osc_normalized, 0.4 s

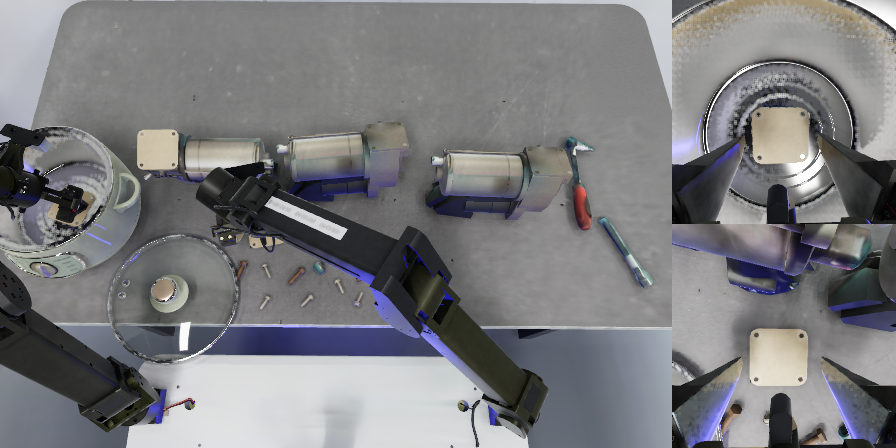R 319 119 31, 29 4 -96, 21 -98 2, 83. L 348 486 79, 26 -10 -96, -32 -95 2, 81. Camera 9 -13 861, 35 0 -94, 0 -100 0

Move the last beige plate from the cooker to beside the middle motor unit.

[-0.008, -0.003, -0.075, 0.000, 0.000, 0.000, -0.89, -0.001, 0.003, -0.071, 0.000, 0.000, 0.000, -0.85]
